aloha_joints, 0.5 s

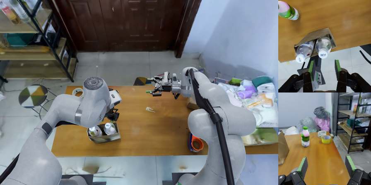R joints 9 30 -9 -114 95 98 -143, 609 -99 208, 14 98 -13, 99 -14 0, 88. L joints 4 -29 -32 -138 -17 108 -5, 334 130 308, -6 2 -100, -22 -98 0, 49. Camera 64 -24 1108, 48 -2 -88, -2 -100 2
[0.071, -0.509, -0.564, -2.415, -0.291, 1.892, -0.096, 0.56, 0.153, 0.525, -0.160, -1.992, 1.659, 1.712, -2.492, 1.00]

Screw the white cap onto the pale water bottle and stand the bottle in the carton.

[0.073, -0.534, -0.558, -2.415, -0.275, 1.878, -0.095, 0.55, 0.153, 0.525, -0.160, -1.992, 1.659, 1.712, -2.492, 1.00]
